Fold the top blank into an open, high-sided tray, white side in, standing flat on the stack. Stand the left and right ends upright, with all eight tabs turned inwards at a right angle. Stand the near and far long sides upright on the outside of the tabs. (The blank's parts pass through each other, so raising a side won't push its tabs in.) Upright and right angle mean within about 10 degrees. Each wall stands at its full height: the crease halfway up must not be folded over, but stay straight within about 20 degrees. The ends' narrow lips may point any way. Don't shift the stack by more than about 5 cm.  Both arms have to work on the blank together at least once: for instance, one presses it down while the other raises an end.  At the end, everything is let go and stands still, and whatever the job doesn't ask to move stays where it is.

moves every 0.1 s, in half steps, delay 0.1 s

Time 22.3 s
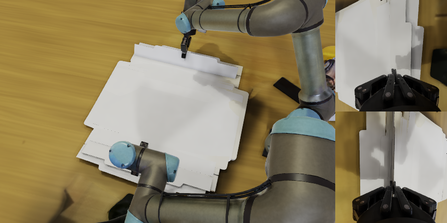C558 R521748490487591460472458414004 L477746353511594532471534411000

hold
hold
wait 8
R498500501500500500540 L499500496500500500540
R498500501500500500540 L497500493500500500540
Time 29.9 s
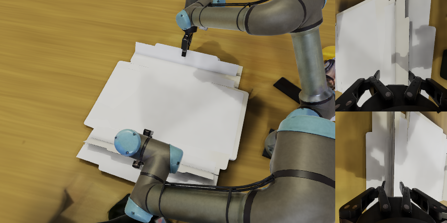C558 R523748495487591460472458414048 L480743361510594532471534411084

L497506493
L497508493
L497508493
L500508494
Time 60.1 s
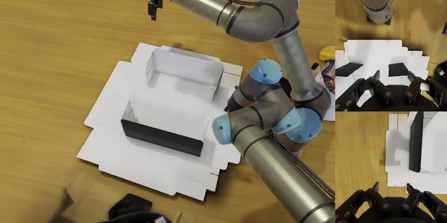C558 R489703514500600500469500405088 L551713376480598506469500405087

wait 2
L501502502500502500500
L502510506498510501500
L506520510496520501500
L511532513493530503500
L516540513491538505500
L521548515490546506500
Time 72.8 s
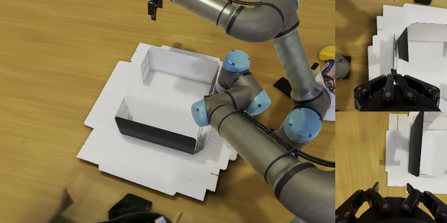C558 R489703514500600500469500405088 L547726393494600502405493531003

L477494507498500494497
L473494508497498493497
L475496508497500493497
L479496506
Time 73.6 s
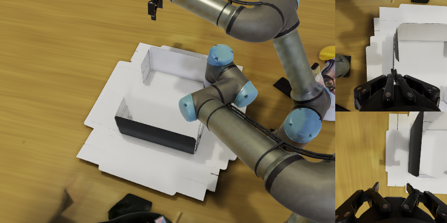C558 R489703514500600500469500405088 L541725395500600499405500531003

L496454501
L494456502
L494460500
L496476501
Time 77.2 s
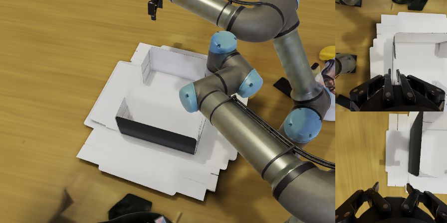C558 R489703514500600500469500405088 L540709395500600500405500531019

hold
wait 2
L488496485
L458480441
L421462380
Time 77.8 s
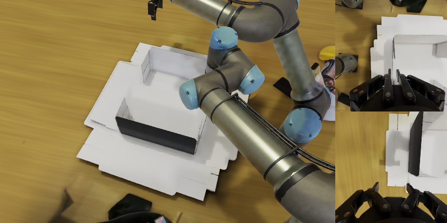C558 R489703514500600500469500405088 L539707393500600500405500531019

L404452325
L412454296
L436466289
L462478307
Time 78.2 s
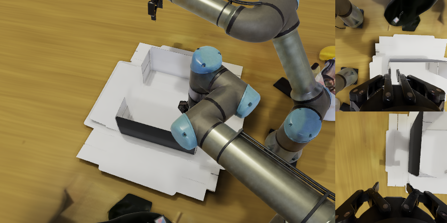C558 R489703514500600500469500405088 L525700368500600500405500531019

L483492346
L497498403
L500502457
L500502489
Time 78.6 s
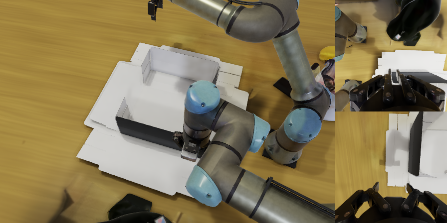C558 R489703514500600500469500405088 L520697337500600500405500531019

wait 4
R497500499
R492504495500504500500
R483508489499510498500
R474514482497516499500
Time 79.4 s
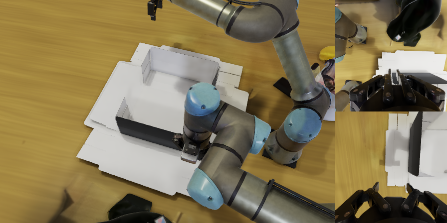C558 R488704513500600500468500405088 L520697337500600500405500531019

R465520477497522497500
R456524470497526497500
R450528464498530494500
R445532459498534494500
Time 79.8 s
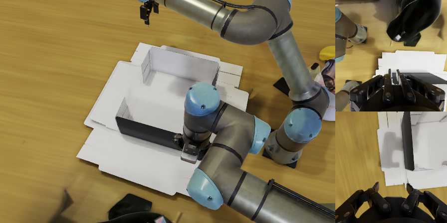C558 R482707509502600498455499411088 L520697337500600500405500531019

R441536454498538494500
R437538449498540494500
R435542442497542493500
R433544438498544490500
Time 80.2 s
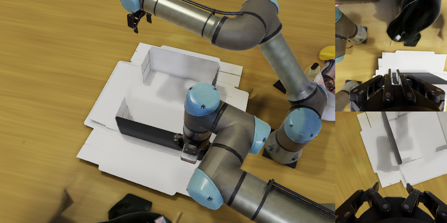C558 R471714500505600496435500424088 L520697337500600500405500531019

R432546434500548489500
R432548430501548491500
R433550427503548490500
R436552424502548489500
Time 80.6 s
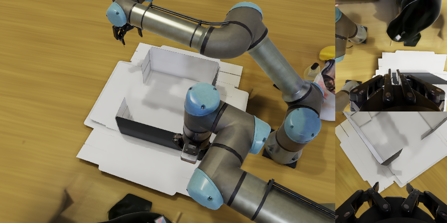C558 R459722488509599494416505446088 L520697337500600500405500531019

R437550421504550488500
R442552422504548488500
R446550420505548490500
R448550421506546489500
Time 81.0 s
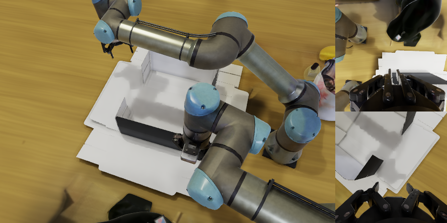C558 R449730476514599493405511470088 L520697337500600500405500531019

R455546423506544489500
R458544426506540489500
R464542430506538489500
R466540434507536491500
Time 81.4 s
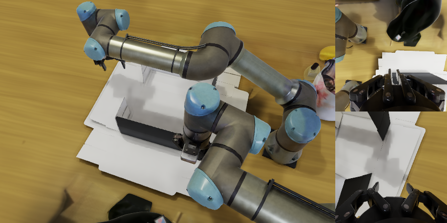C558 R440739460519598492402519501088 L520697337500600500405500531019

R471536441507532491500
R477532447508528493500
R480526454506524493500
R486522463504520494500
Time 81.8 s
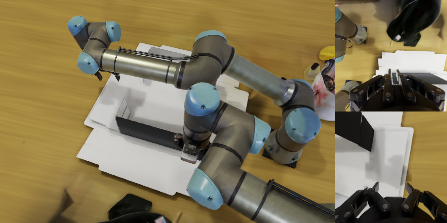C558 R435746450523597492405524521088 L520697337500600500405500531019

R488518475503514497500
R494512483503508497500
R497506493
R499496498
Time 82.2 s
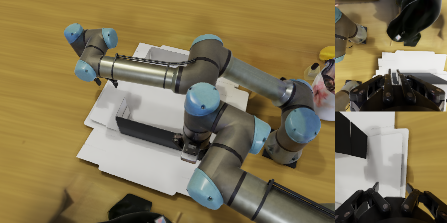C558 R433749445525597492408526529088 L520697337500600500405500531019

hold
hold
R498496501
R498496501
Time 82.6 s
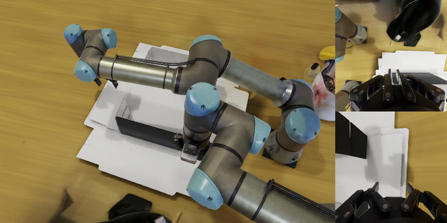C558 R433749445525596492408527530088 L520697337500600500405500531019

R498496501
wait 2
R500510500
R500522500
R502532499
R504532499
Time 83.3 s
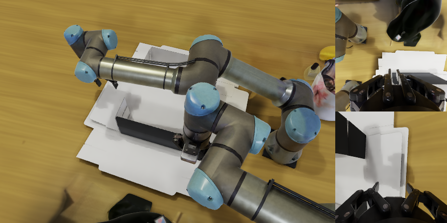C558 R433751445525597492408526530088 L520697337500600500405500531019

R504522499
R506520498
R506522498
R509522496
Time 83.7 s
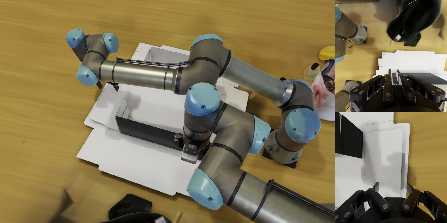C558 R434755445525597492408526530088 L520697337500600500405500531019

R511514496
R514504497
R514502497
R514500497
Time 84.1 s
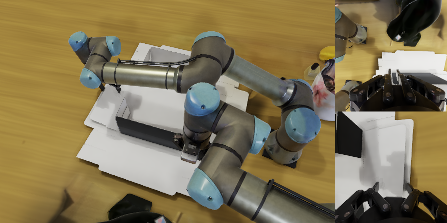C558 R435758444525597492408526530088 L520697337500600500405500531019

R515502494
R515494494
R513488495
R513480495
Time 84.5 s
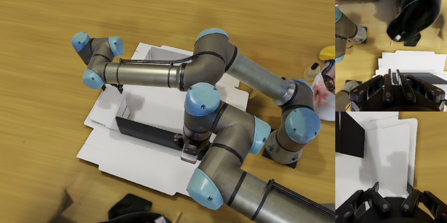C558 R438757443525597493408526530088 L520697337500600500405500531019

R513480495
R515478494
R516478496
R519474495
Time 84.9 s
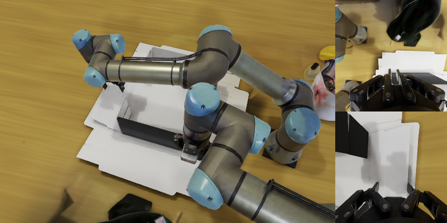C558 R440753443525597493408526530088 L520697337500600500405500531019

R519470495
R522470491
R522472491
R524476491
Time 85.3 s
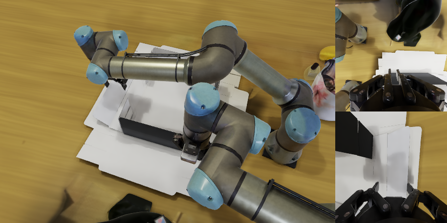C558 R444748442525597493408526530088 L520697337500600500405500531019

R525476492
R515482494498500501493
R504488499498500501493
R494494500498500501487
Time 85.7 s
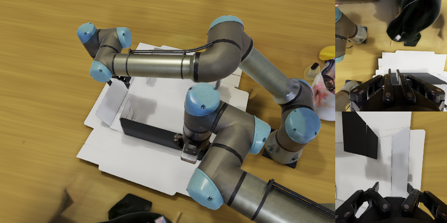C558 R447743440525597492408526530084 L520697337500600500405500531019

R495496504500500500494
R499502503499500498460
R501504502499500498460
R503506501499500498460
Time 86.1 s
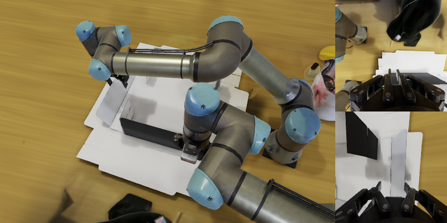C558 R446742440524597492408525529074 L520697337500600500405500531019

R503506501500502500460
R503506501500502500460
R501504502500500500466
R501498502500500500479
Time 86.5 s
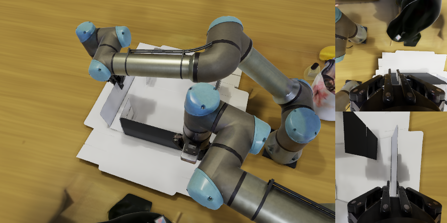C558 R446743441525597492408526530014 L520697337500600500405500531019

R501500502500500500493
hold
hold
hold
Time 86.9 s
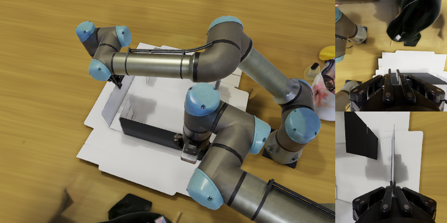C558 R446743441524597492408526530003 L520697337500600500405500531019

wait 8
R504488499501500502497
R506478498502500506497
R511466496503500507497
R512462493504500509497
R518462491504500511497
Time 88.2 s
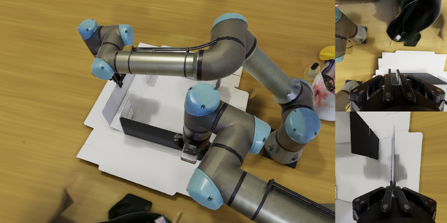C558 R448739441522597493408523530003 L520697337500600500405500531019

R520462490504500511497
R524462489502498512497
R525464488502498512497
R527468487502498512497
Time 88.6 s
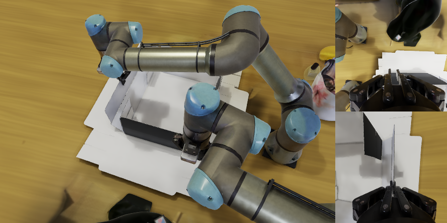C558 R452733439515599495406516531003 L520697337500600500405500531019

R529470487504500509497
R527474487504500509497
R527476487504500509497
R518484491503500507497
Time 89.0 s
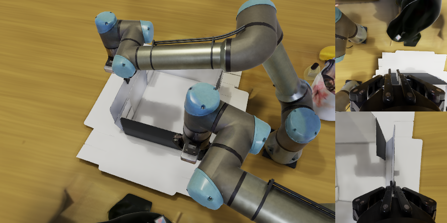C558 R458729438509600497405510531003 L520697337500600500405500531019

R518486491502500506497
R520486490502500506497
R518488491
R516490492502498506497
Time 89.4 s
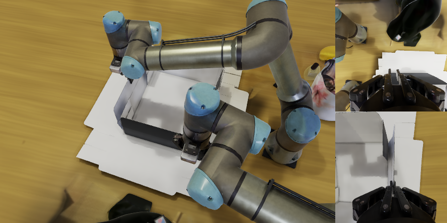C558 R462727436506600498405506531003 L520697337500600500405500531019

R516492492502498506497
R520492490503498507497
R518492491502500506497
R514496492
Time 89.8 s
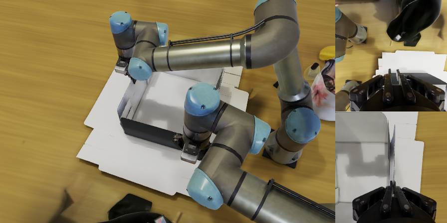C558 R465726435502600500405502531003 L520697337500600500405500531019

R512494493500500504497
R504496494
R500496496
R497498499500500500516
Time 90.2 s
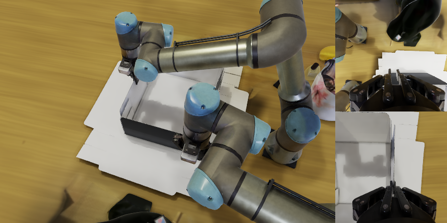C558 R467726434500600500405500531003 L520697337500600500405500531019

R497498499500500500516
R499498498500500500516
R499500498500500500507
hold
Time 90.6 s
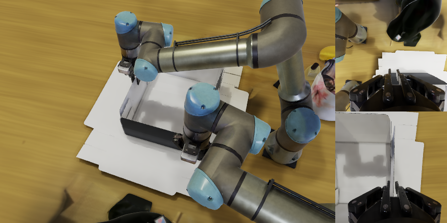C558 R467725434500600500405500531019 L520697337500600500405500531019

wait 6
R500472500
R500444500
R502408499
R502392499
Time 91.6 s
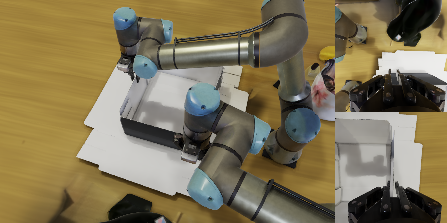C558 R467719434500600500405500531020 L520697337500600500405500531019

R500424500
R501466502
hold
hold
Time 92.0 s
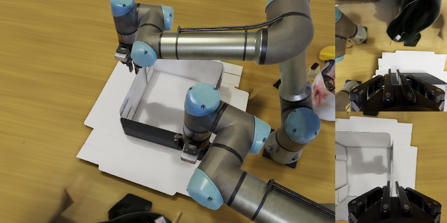C558 R467708434500600500405500531020 L520697337500600500405500531019

hold
hold
hold
hold
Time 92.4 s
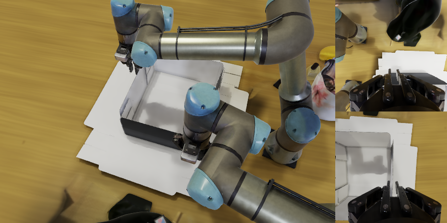C558 R467708434500600500405500531020 L520697337500600500405500531019

hold
hold
hold
hold
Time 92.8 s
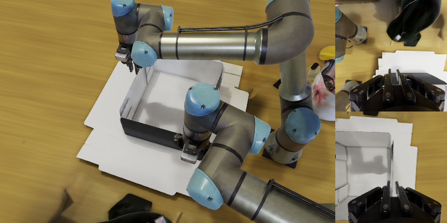C558 R467708434500600500405500531020 L520697337500600500405500531019

hold
hold
